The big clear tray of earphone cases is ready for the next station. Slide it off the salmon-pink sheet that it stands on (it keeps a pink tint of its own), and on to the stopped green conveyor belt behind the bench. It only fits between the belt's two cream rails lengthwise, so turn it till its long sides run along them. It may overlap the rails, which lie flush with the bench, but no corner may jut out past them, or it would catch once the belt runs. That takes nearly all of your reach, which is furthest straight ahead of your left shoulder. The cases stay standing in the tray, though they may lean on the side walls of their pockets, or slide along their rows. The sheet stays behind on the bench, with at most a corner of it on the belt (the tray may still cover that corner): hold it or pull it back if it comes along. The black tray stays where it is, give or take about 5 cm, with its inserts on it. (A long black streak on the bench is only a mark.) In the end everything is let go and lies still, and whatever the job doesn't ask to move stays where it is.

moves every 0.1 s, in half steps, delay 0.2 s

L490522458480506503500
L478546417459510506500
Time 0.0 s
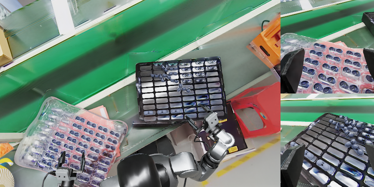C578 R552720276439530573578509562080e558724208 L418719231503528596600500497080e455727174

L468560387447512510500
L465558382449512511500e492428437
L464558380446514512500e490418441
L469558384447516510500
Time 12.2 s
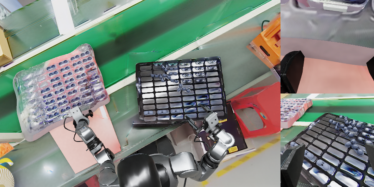C578 R552720276439530573578509562080e558724208 L410770278471580552588501548079e451730223

L507500503
L509500505
L511500504495502502500
L511498504495504502500
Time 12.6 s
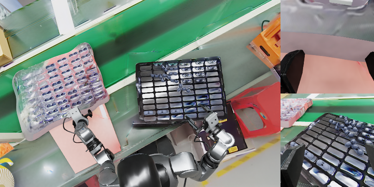C578 R552720276439530573578509562080e558724208 L409770278471580553588499548079e450730222

L511498504495504502500
L511498504495504502500
L511498504495504502500
L509500505
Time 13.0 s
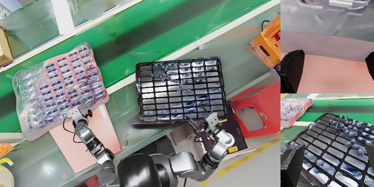C578 R552720276439530573578509562080e558724208 L409770278471580553587500549079e451730222

L508498507
L508498507
L506498507
L506498507
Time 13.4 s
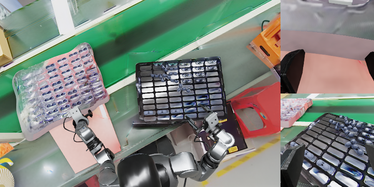C578 R552720276439530573578509562080e558724208 L409770277470581550587502549079e451730223

L506498507
L506494507509502504500
L503488508517502511500
L498484512520502514500
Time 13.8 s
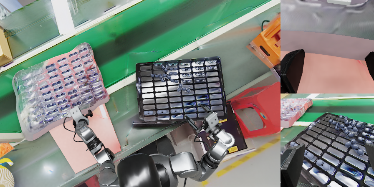C578 R552720276439530573578509562080e558724208 L409770277470581551588502548079e451730222

L494484515518500513500
L488484525517500511500
L483482534515498510500
L476484540514498508500
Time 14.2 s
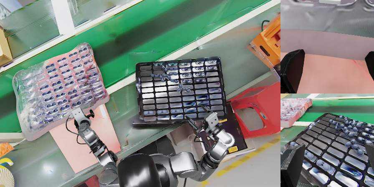C578 R552720276439530573578509562080e558724208 L411770278467575557588503547079e454732220

L473484543514496509500
L471484549515496510500
L471484549515496510500
L471486549515496510500
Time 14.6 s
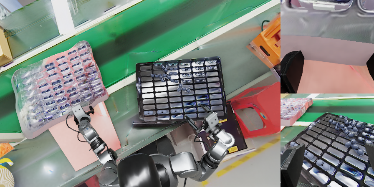C578 R552720276439530573578509562080e558724208 L410770284465571561588503547079e453730223

L472486547515496510500
L473486543514496509500
L474488541514496509500
L476488536512494507500
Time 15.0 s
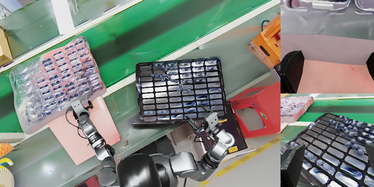C578 R552720276439530573578509562080e558724208 L407770292462566565588503548079e451727228

L477488532512494507500
L481488523511496506500
L484488515509496505500
L486488510506496502500
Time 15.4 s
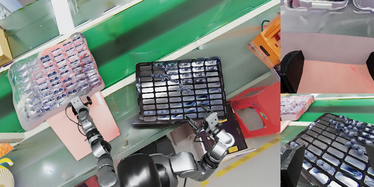C578 R552720276439530573578509562080e558724208 L405770298460562567587504548079e448722232

L487488506506496502500
L488488504506496502500
L488486504505496504500
L488488504
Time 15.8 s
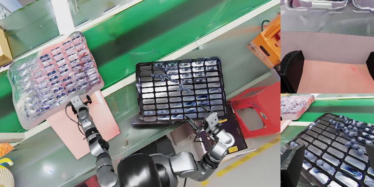C578 R552720276439530573578509562080e558724208 L404770299460561568587503548079e446720234

L488488504
L489488502
L489486502
L489486502
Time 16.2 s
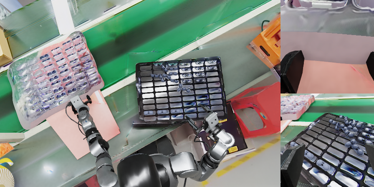C578 R552720276439530573578509562080e558724208 L404770299459560569587504549079e446719234

L489488502
L490488503
L490488503
L490490503
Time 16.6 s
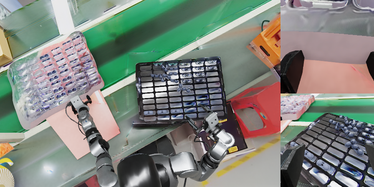C578 R552720276439530573578509562080e558724208 L404770299459561568587504549079e446720234

L492490503
L494490504
L494490504
L494492504
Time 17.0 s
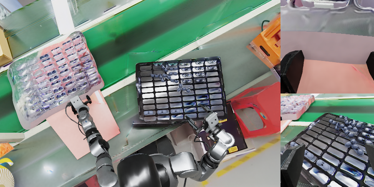C578 R552720276439530573578509562080e558724208 L404770299459560568587504549079e446720234

L497494503
L497496503
L501498503
L504500501
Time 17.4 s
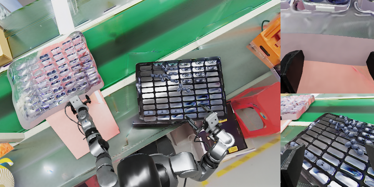C578 R552720276439530573578509562080e558724208 L403769299457559568586504550079e446719234

L506500502
L506502502
L506504500
L506504500
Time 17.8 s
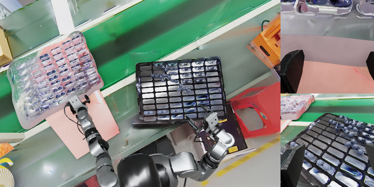C578 R552720276439530573578509562080e558724208 L402768299457559568586504551079e446719234

L506502502
L503504499
hold
hold
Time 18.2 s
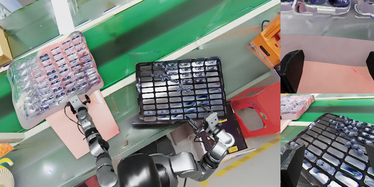C578 R552720276439530573578509562080e558724208 L403768299457559569586504551079e446720234

hold
hold
hold
hold
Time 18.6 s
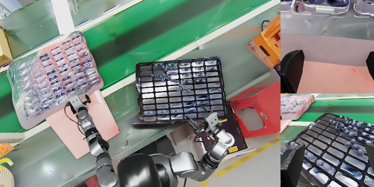C578 R552720276439530573578509562080e558724208 L403768299457559569586504550079e446719234

R453514493498480493500
R407526486497458486500
R373536480496444481492
R367538478497440480492e519488501
R368538476497440480492e530486516
R364538474496438481495
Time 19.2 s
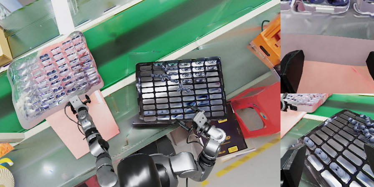C578 R537724274426536557562505578075e558724209 L403768299458559569586504550079e446719234

R362536474497440484494
R369540474496442481500
R373544469494444481494
R375548468493444480495
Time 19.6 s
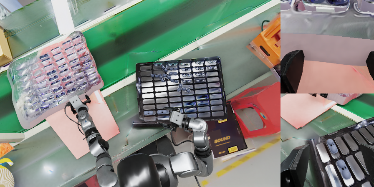C578 R513730270415546526529500596066e562723217 L403768299457559569586504550079e446719234

R386556463493450478493
R394562458496452477495
R402568453498456478493
R407568452501458479495
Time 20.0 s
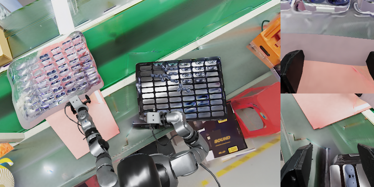C578 R492737265417555496496500600058e558724235 L403768299457559569586504550079e446719234

R410568449503460480493
R411566452505458481495
R415564453507460481493
R420564457509464482495
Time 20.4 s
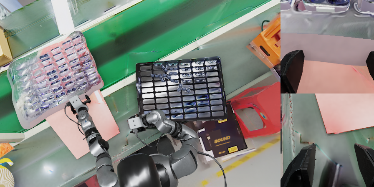C578 R475748257428565476470502596050e547725246 L403768299457559569586504550079e446719234

R426558457508470486495
R431552463506474489500
R441542469507480494500
R449534476508484497500
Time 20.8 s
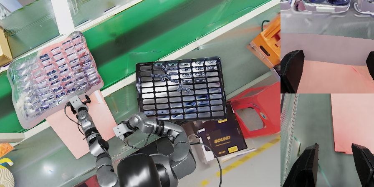C578 R461759248440572464452504588043e532725251 L403768299457559569586504550079e446719234

R463522484507490498500
R472512489506492500500
R482502496506494502500
R485494499506496502500
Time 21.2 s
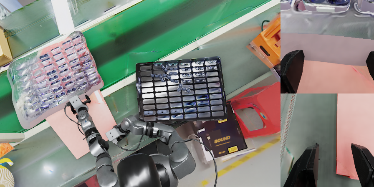C578 R455765244446574461446505584042e523725250 L403768299457559569586504550079e446719234

R487490501505496504500
R487488500505496504500
R487488500503496503500
R487488500505496504500
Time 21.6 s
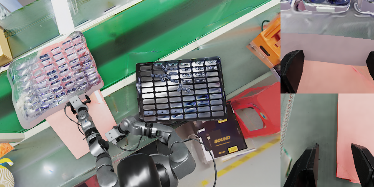C578 R454767244447575461445505583042e522724250 L403768299457559569586504550079e446719234

R490490498
R494494500
R496496500
hold
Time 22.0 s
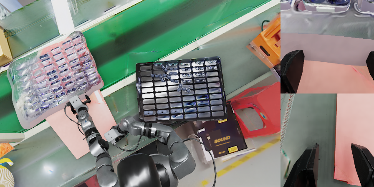C578 R453766244447575461444503583042e521724250 L403768299457559569586504550079e446719234

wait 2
R491510496
R484524492
R485530494
R493530497
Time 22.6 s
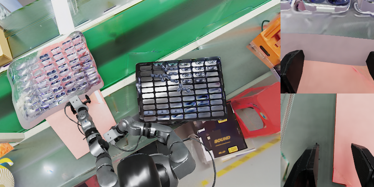C578 R451766243446575461443502582042e520724250 L403768299457559569586504550079e446719234

R497522501
R500514500
R502508501499500497460
R503504499498500499460
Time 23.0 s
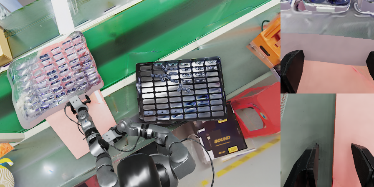C578 R449770243446575461444502583042e518724248 L403768299457559569586504550079e446719234

R503504499498500499473
R505504498498500499491
R505504498498500499491
R503502497498500499491
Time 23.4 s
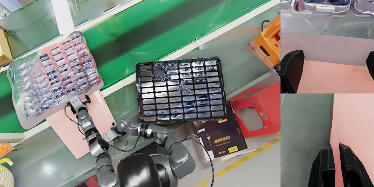C578 R449770243446575462444501583010e517724248 L403768299458559569586504550079e446719234

R509500493
R515496489
R520496482
R523496474
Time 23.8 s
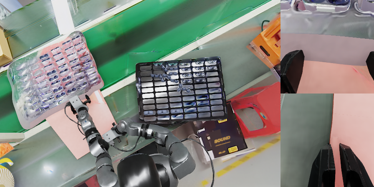C578 R450770243445575463444500583010e518724248 L403769299458559569587504550079e446720234

R527500469498496495491 L497496501
R531502463496496494491 L497494503
R535508458492494493491 L494492504
R539512453489494489491 L495492502
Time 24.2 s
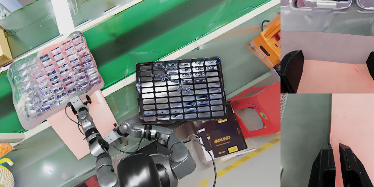C578 R451768243442574467447495584009e522726247 L404770299459560568587503550079e446720234

R542518452488492487491 L495492502
R541520449484490485491 L494490504
R538522450482490485491 L494492504
R538524450481490482491 L492492503
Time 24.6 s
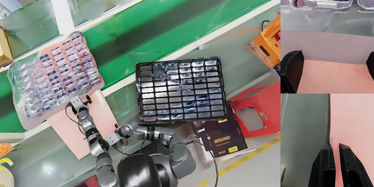C578 R452766243438573472449489585009e525727246 L404770299459560568586502550079e446720234

R536526450479490481491 L492490503
R536526450479488481491 L493490502
R536526450479488481491 L493490502
R536526450479488481491 L492490503
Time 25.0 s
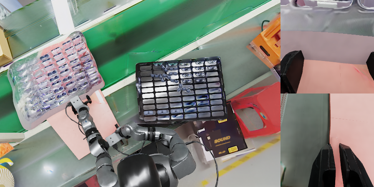C578 R452765243437573473449488585009e525727246 L404770299459561568586502550079e446719234

R535526451478488483491 L492490503
R535526451478488483491 L492490503
R535524451478488483491 L492490503
R535524451479490481491 L492490503
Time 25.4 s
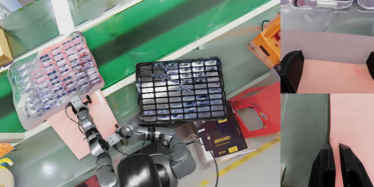C578 R452766243438573473449488585009e526727246 L404770299459561568586502550079e446720234

R535524451479490481491 L492490503
R535524451478488483491 L492490503
R535524451478488483491 L492490503
R500500500500500500491 L492490503
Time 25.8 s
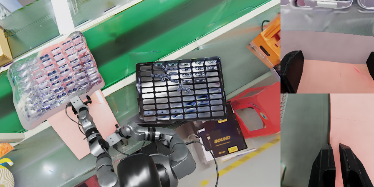C578 R452766243438573473449488585009e526727246 L404770299459561568586502550079e446720234

L492490503
R504504495 L492490503
R505504491 L493490502
R505504491 L493490502
R505504491 L492490503
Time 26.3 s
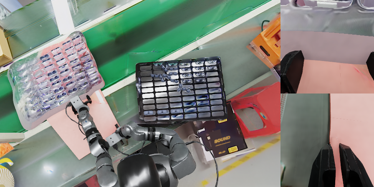C578 R452766243438574474449487585009e526727246 L404770299459560568586502550079e446720234

R505504491 L492492503
R505504491 L492492503
R505504491 L493492502
R505504491 L493492502
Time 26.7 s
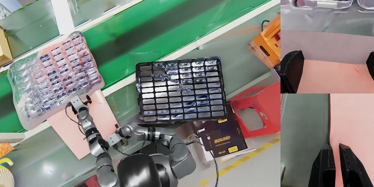C578 R452766243438574474449487585009e525727246 L404770299459561568586502550079e446720234

R505504491 L493492502
R505504491 L493492502
R505504491 L493492502
R505504491 L496482477
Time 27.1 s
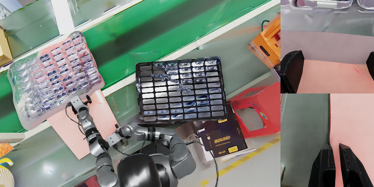C578 R452766243438574474449487585009e526727246 L404770299459560568586502550079e447720233

R505504491 L496472454
R505504493 L482460433497494501494
R496498500 L484462434496494494494
R496496500 L470470427495490492488
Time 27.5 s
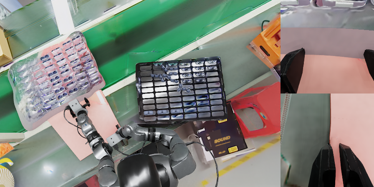C578 R453767242440574471448491585009e526728246 L402767293455559568585505552078e449726228

R496496500 L456474419495486492491
R497498503 L444482415493482491487
R497498503 L444488415493482489491
R497498501 L446502422493482489489
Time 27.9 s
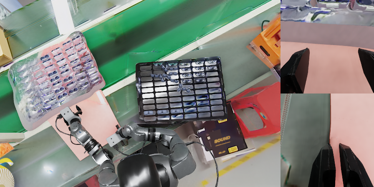C578 R453767242440574471448491585009e526728246 L394759281451560563581505558064e449729222

R497498503 L448514429493484489493
R497498503 L451530439493484489491
L452542441494484487494
L456546447496486488491
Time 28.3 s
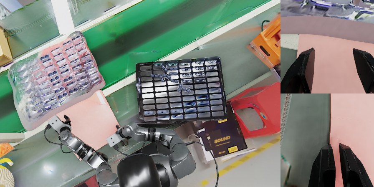C578 R453767242440574471448491585009e526728246 L382757268445563555575506566050e443728218

L458540452499486491494
L471534463499490491500
L483528472498492493500
L494520483498496493500
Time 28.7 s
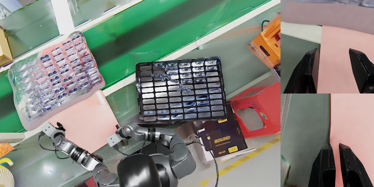C578 R453767242440574471448490585009e526727246 L373761260443565549569506572041e439726216

L502516490500498494500
L505512491
L507512494
L507512494
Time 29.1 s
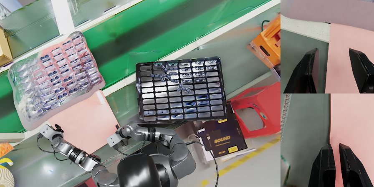C578 R453767242439574471448490585009e526727246 L371763258442566548567505574041e437725216

L507512492
L507512494
L506510496
L503504499
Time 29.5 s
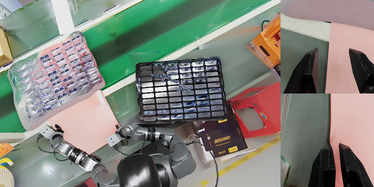C578 R453767242439574471448490585009e526727246 L371763257442566548567505574041e437725216

L503504499
hold
hold
hold
hold
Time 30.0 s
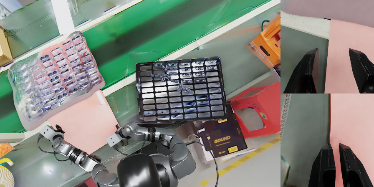C578 R453767242439574471448490585009e526727246 L372764257443567548567504574041e437725216

L491512501
L481524504
L481528506
L483522504
L490516503
L495510502
